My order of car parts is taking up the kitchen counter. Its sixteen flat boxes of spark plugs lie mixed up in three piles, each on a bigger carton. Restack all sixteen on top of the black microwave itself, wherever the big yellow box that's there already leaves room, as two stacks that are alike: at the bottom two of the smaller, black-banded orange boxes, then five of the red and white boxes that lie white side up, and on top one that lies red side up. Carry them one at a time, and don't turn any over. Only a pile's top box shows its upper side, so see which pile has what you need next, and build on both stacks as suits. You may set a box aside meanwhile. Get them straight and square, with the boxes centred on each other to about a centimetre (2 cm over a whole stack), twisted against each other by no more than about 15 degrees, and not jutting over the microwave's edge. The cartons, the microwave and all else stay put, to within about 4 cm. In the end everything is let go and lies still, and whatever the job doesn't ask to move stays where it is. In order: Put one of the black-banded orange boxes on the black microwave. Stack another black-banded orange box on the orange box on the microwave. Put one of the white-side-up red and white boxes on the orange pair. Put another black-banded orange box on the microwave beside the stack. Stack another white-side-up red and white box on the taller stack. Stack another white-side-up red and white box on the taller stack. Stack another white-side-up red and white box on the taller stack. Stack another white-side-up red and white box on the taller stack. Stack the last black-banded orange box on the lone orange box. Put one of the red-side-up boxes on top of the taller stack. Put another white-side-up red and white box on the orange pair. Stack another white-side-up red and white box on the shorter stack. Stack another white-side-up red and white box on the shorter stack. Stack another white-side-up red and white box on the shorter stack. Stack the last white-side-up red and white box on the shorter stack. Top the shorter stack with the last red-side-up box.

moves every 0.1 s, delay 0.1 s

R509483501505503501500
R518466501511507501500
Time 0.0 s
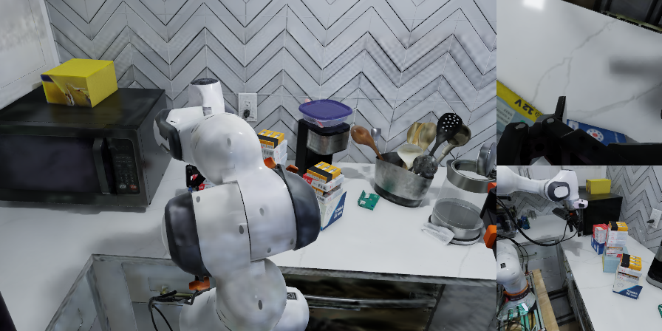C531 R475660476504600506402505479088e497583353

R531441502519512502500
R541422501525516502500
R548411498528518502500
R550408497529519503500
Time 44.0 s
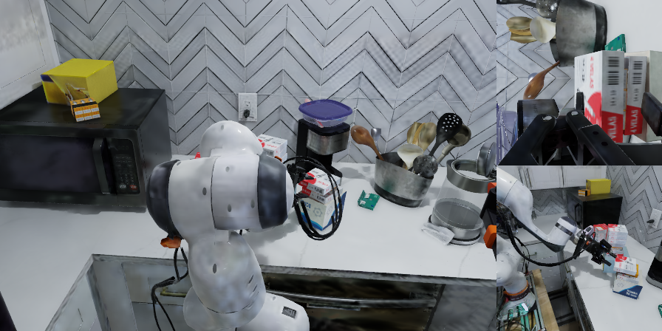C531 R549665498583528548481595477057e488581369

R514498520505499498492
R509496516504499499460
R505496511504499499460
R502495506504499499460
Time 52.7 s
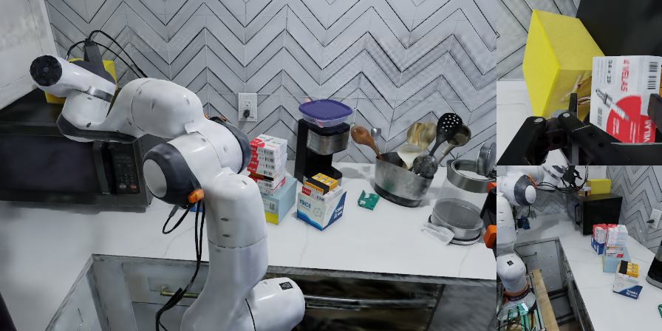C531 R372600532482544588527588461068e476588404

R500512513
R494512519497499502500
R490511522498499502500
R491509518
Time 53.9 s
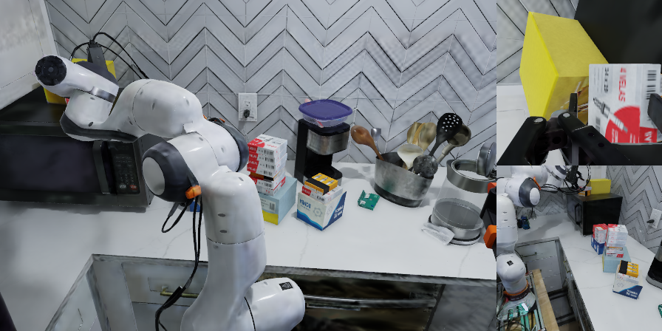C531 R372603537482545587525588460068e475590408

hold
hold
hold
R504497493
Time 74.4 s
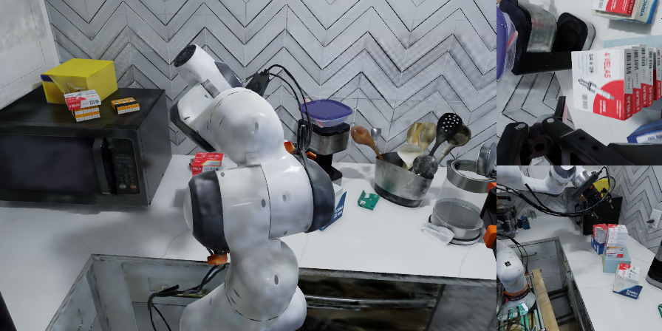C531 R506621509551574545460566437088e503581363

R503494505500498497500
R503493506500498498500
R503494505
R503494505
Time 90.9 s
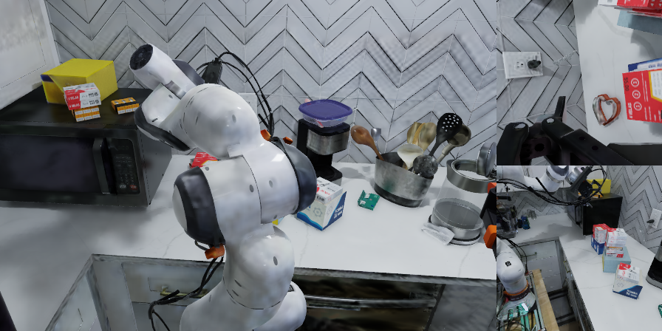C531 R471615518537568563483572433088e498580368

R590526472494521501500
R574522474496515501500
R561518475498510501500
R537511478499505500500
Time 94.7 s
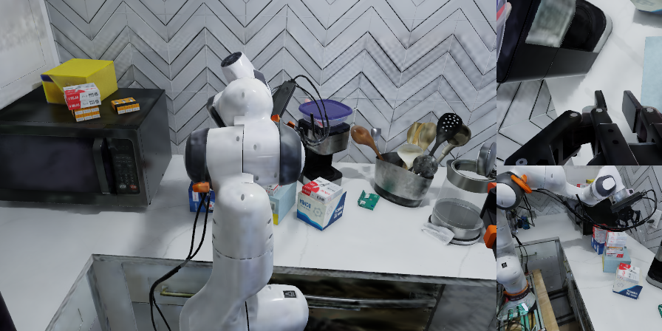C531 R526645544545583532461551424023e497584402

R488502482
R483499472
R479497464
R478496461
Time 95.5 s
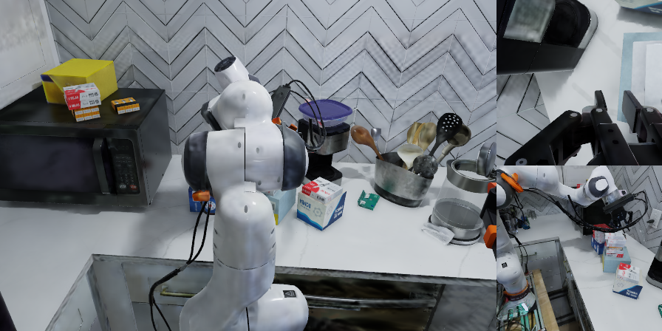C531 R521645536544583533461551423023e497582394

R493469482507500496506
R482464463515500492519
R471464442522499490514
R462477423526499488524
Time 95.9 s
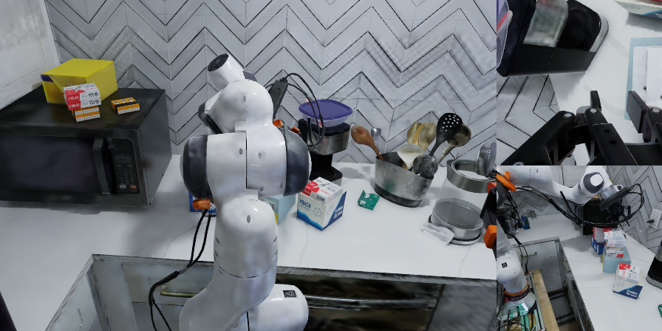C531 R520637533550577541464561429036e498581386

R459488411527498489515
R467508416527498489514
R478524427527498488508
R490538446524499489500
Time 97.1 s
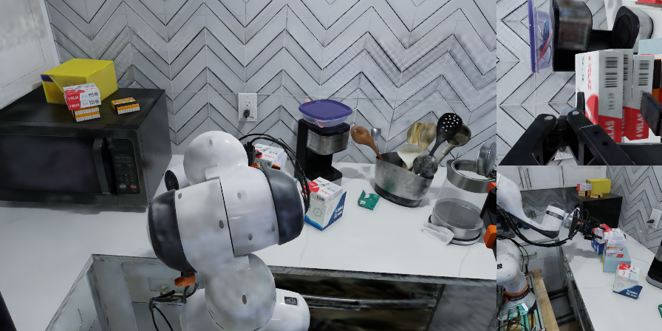C531 R509648508564524573490597477053e491582356

R503494511501500500460
R501494506500500500460
R501492502500500500462
R501489500500500500471
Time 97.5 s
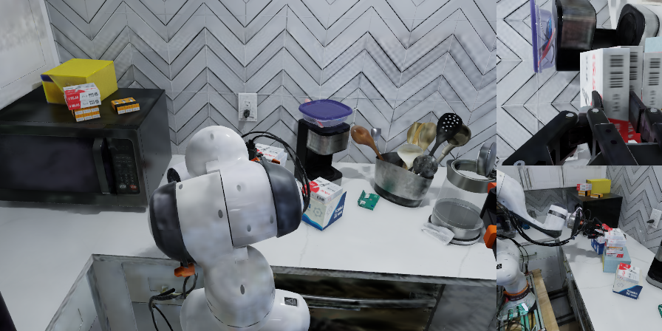C531 R509647511564523573490597478028e491582359

R500485499500500500472
R500475497500500500472
R500466495
R499456492
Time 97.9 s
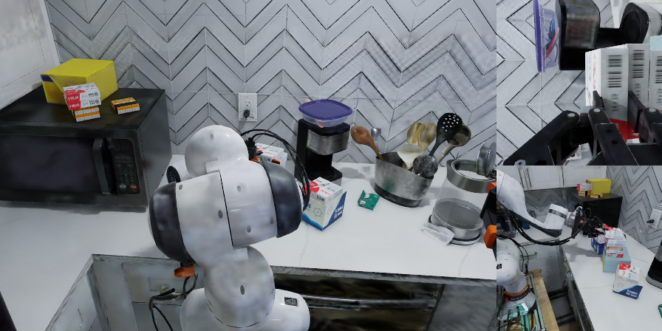C531 R509645512564523573490597479026e491582359

R499448490499500500475
R500458491499500500475
R501470492499500500475
R501484493
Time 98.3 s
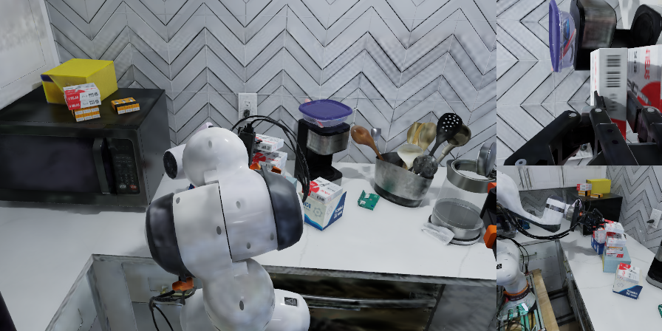C531 R508634511564523573489597479024e491583354

R501491495
R501493496
R501493496
R500493496
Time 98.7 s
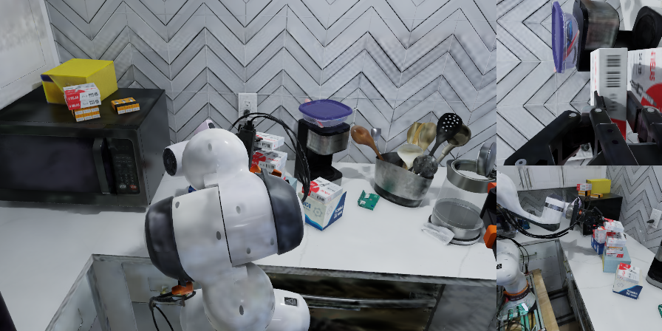C531 R509633510565523573489597479024e491584352

R499493497
R499496498
hold
hold
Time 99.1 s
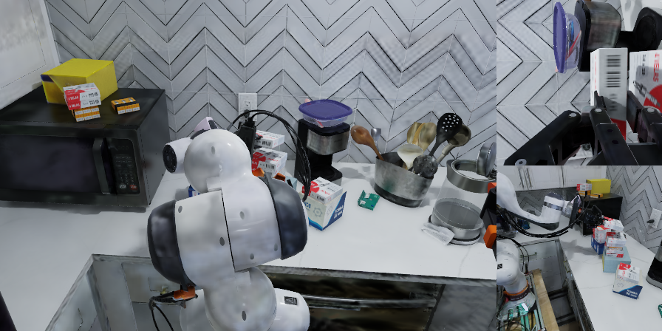C531 R509631509564524573489597478024e492584351

R500502500
R500502500
R484495503499496500490
R467488507498492500490
R445475511497487500490
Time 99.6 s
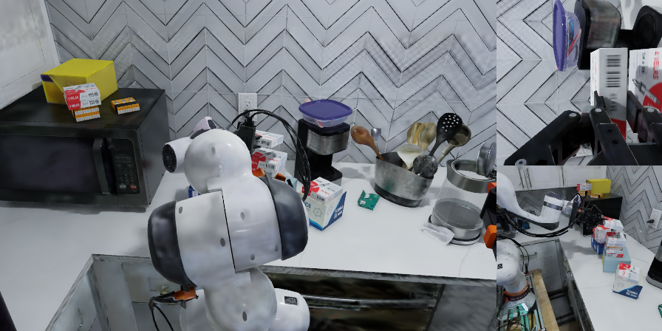C531 R507631510563524574490597477024e492584351

R431463514497484499490
R422456516497483499490
R419455517497482499490
R418457519496482499490
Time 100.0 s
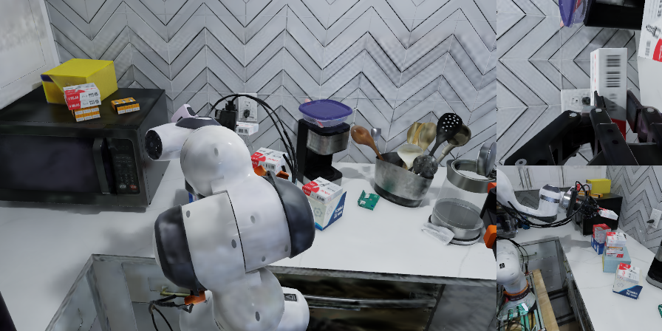C531 R487621513550527582493596472024e494584350

R418459522495482499490
R417462524495482499490
R416463527495482499490
R414465528494482499490
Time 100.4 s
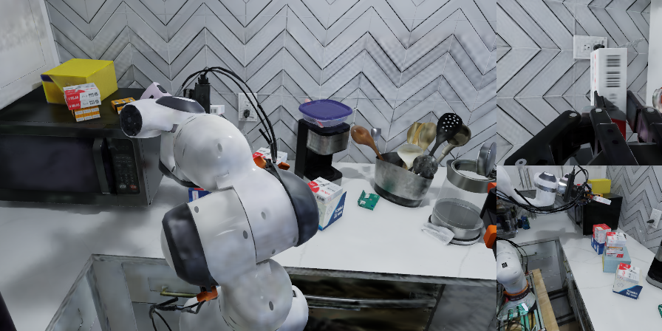C531 R463607516533531589500595468024e496583354

R413466529494482499490
R411466529494481499490
R410467529495481499490
R409469530495481499490
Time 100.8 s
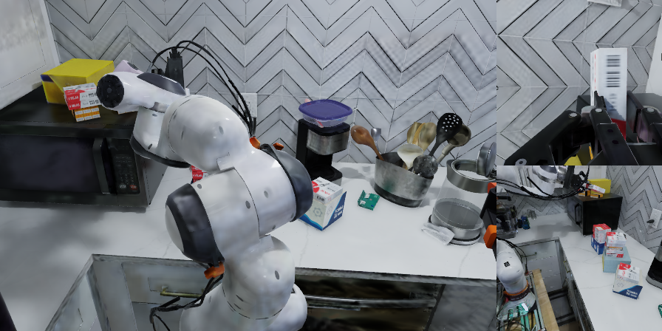C531 R439596520515535592507593463024e495581364

R408470530495482499490
R406472531494482500490
R404474531494482500490
R403478532494482500490
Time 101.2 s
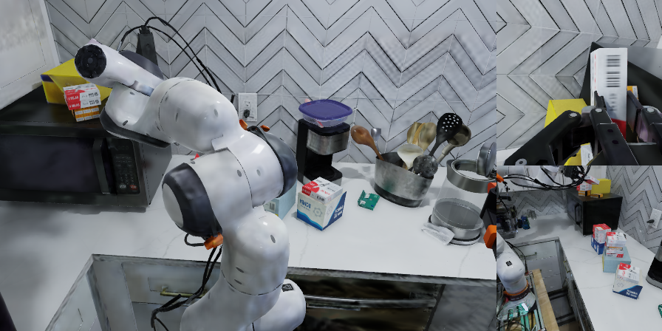C531 R414586524497539592516591462024e491580377

R402483532494482500490
R406493531494486500490
R410501531495489500490
R426512528496494500490
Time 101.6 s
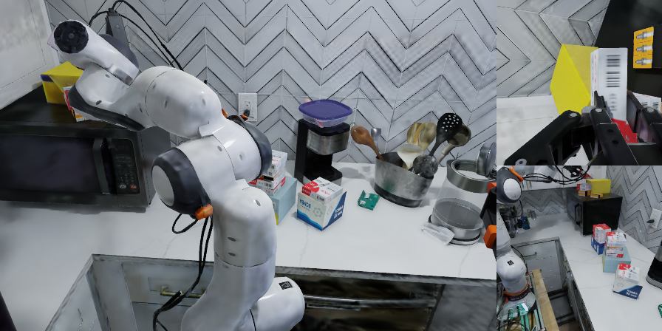C531 R388580530480543588524589462024e483583393

R441519525496498501490
R463524522
R479526519
R491518515499503501490
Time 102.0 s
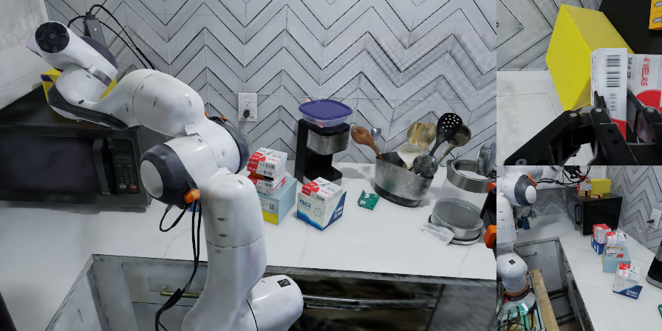C531 R371585534475546585527588461024e475588405

R496510511500504502490
R497503507500503503490
R497500506500503503490
R497501506500503503490
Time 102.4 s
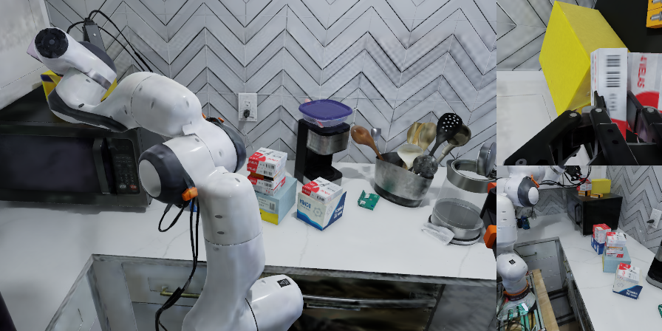C531 R370589536476546585528588460024e473590407

R497502506500503503490
R497503505500503502490
R497503504
R498502502
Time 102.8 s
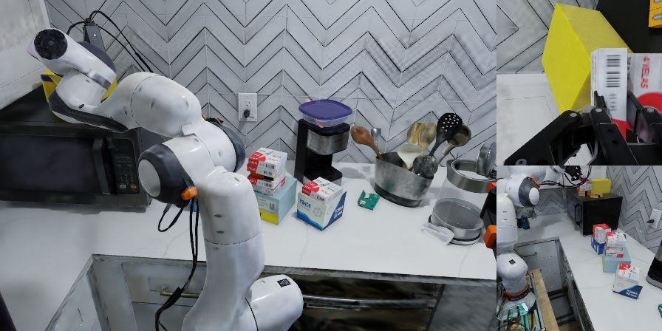C531 R369589537476545586525588461024e473590408

hold
hold
R502499499
hold
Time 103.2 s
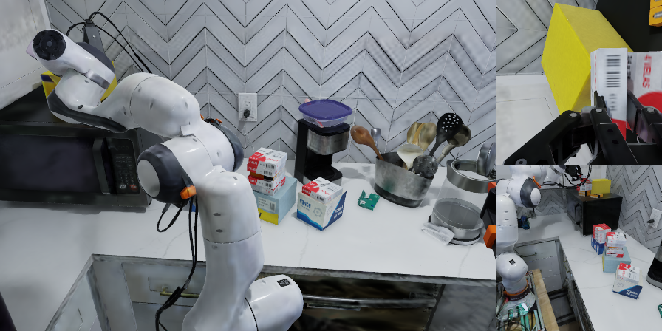C531 R369589537477545586524588460024e472591409

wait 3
R500503500
R500506500500501500490
R500507500
R499507500
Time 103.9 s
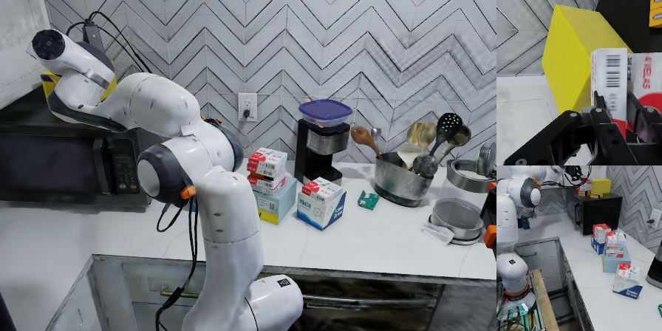C531 R369589538477545586524588460024e472591409

R501506498499500500540
R503505495499500500540
R506504489500500500540
R510504484500500500537
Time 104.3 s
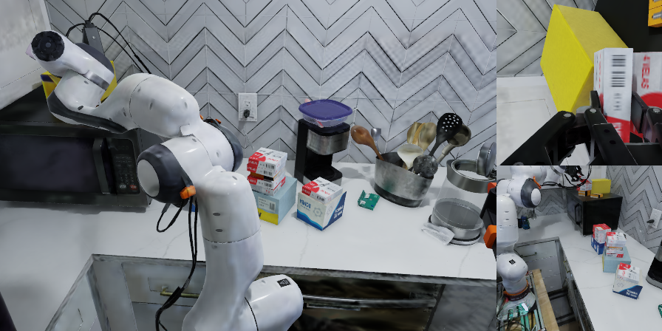C531 R369590538478545586524588460036e472591409

R518505479500500500528
R526505476500500500519
R524506483500500500510
R520507490
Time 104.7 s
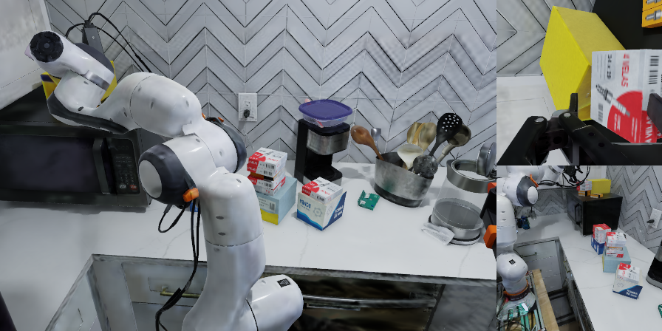C531 R371589534478545587524588460068e474589406

R509510503
R500512513
R496512517
R492510520
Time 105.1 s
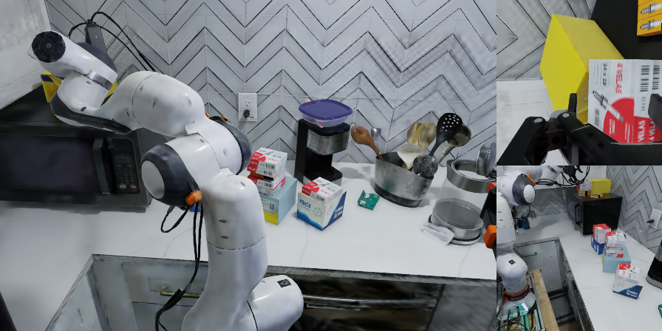C531 R374589533480545587524588460069e476588403

R493507516
R494505512
R496504508
R497503506
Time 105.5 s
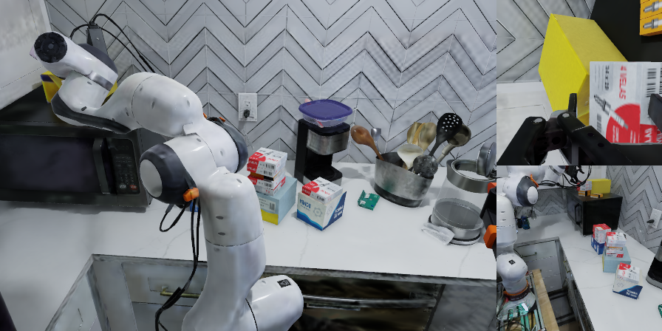C531 R373590536479545587523588459069e474589406

R497503504
R497504504
R497504504
R498503503
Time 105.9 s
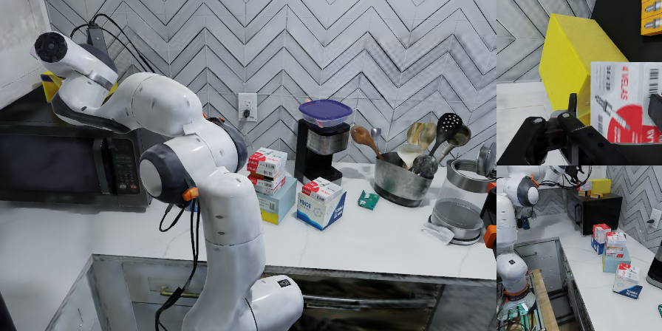C531 R372590537479545587523588459069e474589407

R499502503
R499502502
hold
hold
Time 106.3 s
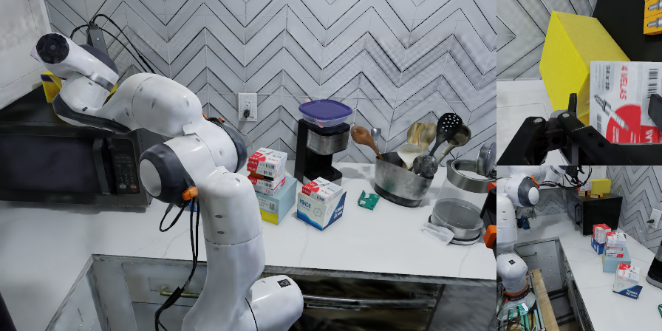C531 R372591538478545587524589460069e474590407

hold
hold
hold
hold
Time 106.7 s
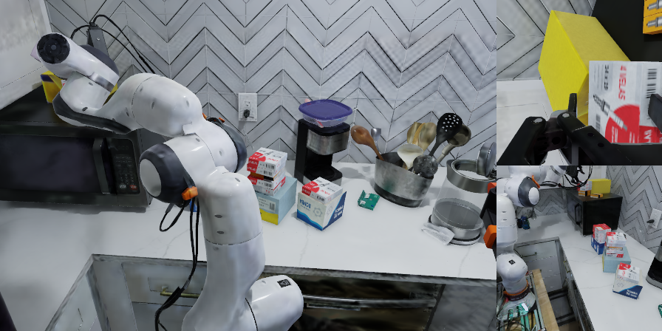C531 R372591538478545586524588460069e474590407

hold
R505498492
R509496485
R517488471500500500519
R527481457500500499519
R544490458498505498517
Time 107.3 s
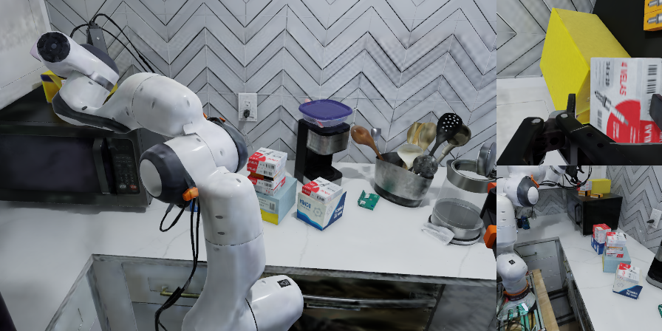C531 R372589536476545586523589460076e475589405

R558503465497509498507
R578522472494516497500
R592535476492520498500
R600540476491523499500
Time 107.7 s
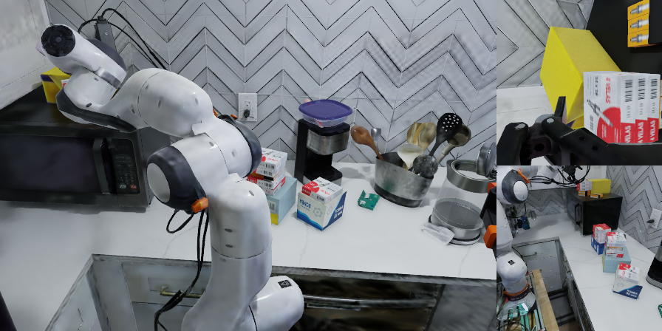C531 R384587529482547586521588457088e481584395

R604541473491525499500
R605540471491525499500
R603540469491525500500
R603539469492525500500
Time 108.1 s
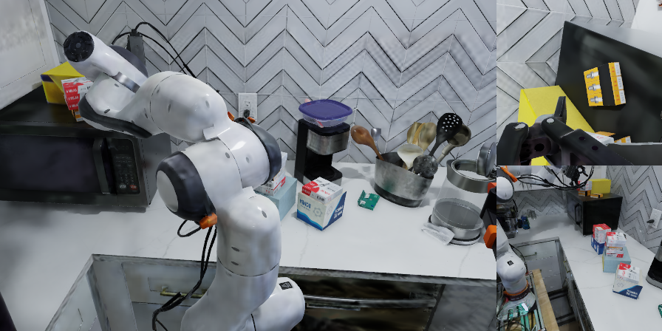C531 R410596527500555584512583446088e488581384

R602539469492525500500
R601539469492525500500
R600539470492525500500
R599538470493525499500
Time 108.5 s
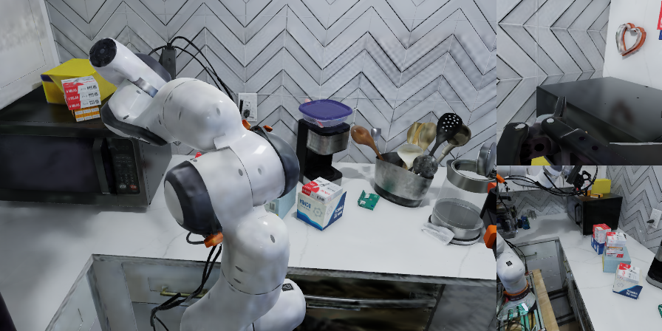C531 R437606523517561577499578438088e493580375

R598538470493525499500
R597537470493525500500
R596537469493525500500
R596536469493525500500
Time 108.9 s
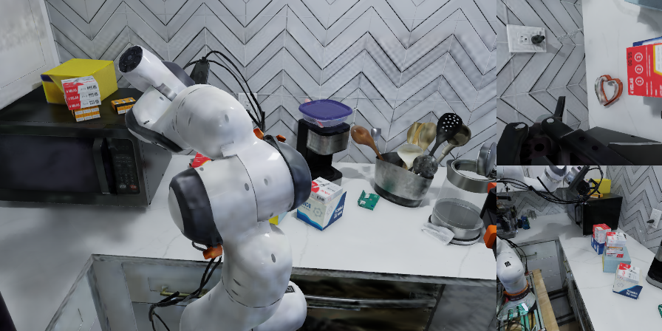C531 R464616519533567566486573433088e496580369

R595535469493525499500
R590534470494522499500
R585532471495519499500
R571527473497514499500
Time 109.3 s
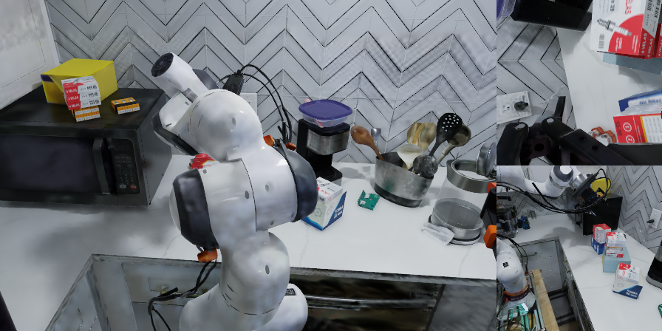C531 R491625515545572553472568432088e498580366

R559522475499509499500
R537513479500505499500
R522507482501502498500
R512503485501501497500
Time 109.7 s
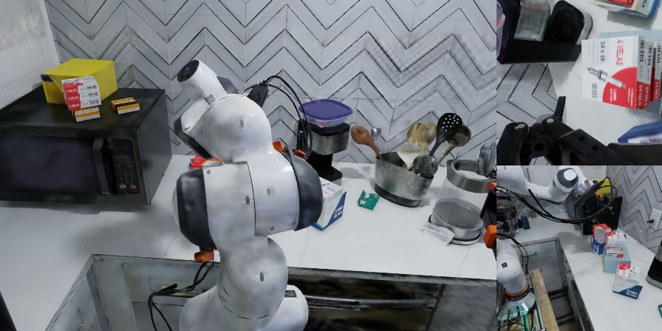C531 R506631512549574546465565433088e499581364

R508502487501501497500
R508502488501501497500
R508502489501501497500
R507501490501501497500
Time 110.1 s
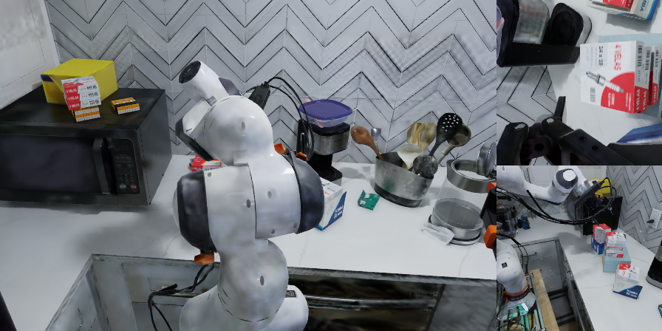C531 R507631511549574546465565433088e499581362

R505500492
R502500495
hold
hold
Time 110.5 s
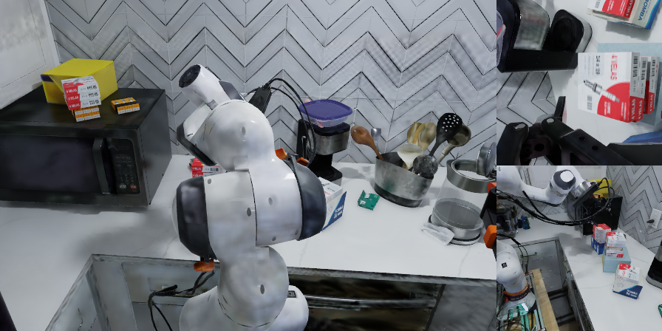C531 R508631508551573547467566433088e499581360

R499500502
R500500503
R500500503
R500500503
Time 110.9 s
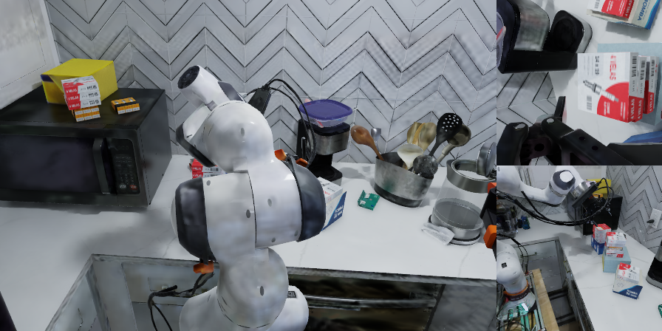C531 R508631508551572547466567434088e499582359

R500500503
R500500503
R500500503
R500500503
R500499502
R500499502
R500498502
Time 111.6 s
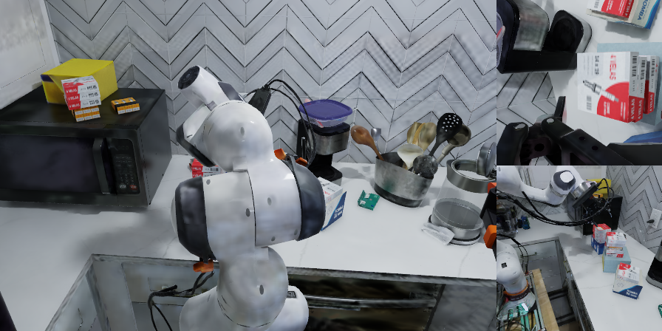C531 R508632508551572547466567434088e499581360

hold
hold
hold
hold
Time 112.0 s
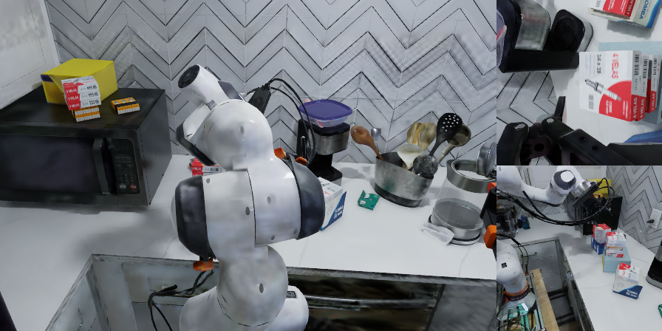C531 R508631509551572547466567434088e499581360

hold
R515505528496500502460
R531510557491500504460
R540518577487499506460
R541525587484499508460
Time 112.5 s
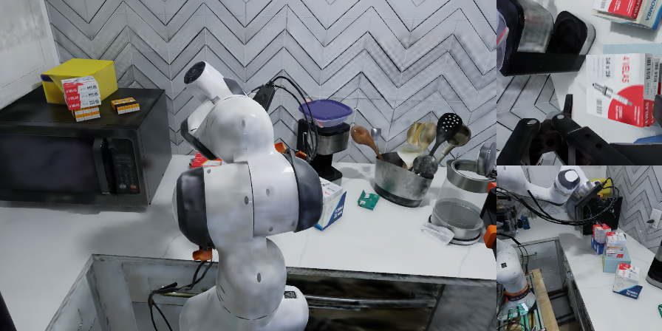C531 R513632515550574544465564432071e499581367

R534531582486498507460
R525532574488498506467
R515535556492497504476
R509536542495497502485
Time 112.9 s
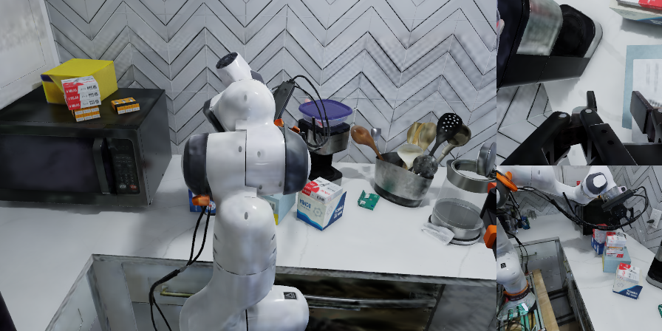C531 R525642536546582534460553425033e498582392

R501529523498497502495
R496522508499498502500
R491510493
R487502482
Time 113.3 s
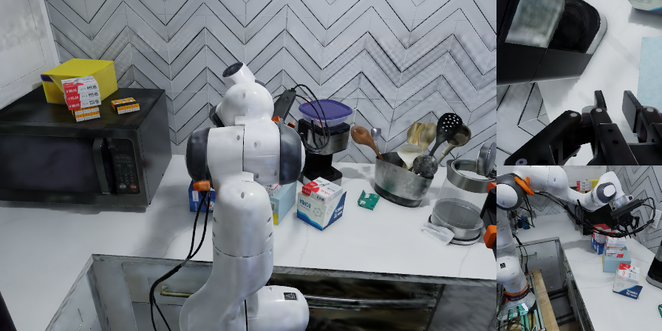C531 R527652543546583531461550423024e497584403

R483499473
R479497464
R477496461
R478496460
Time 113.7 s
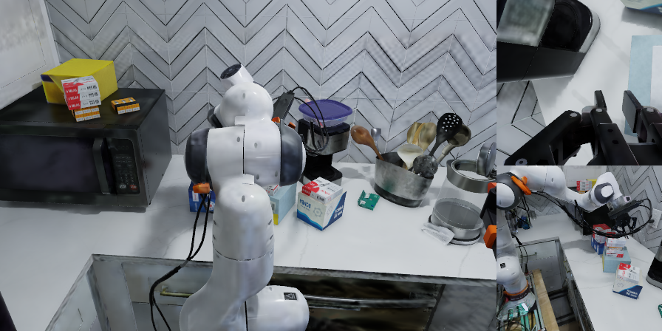C531 R525652540545584531461550423024e497583400

R483497466
R487498473
R491483479504499498506
R492469482508499496506
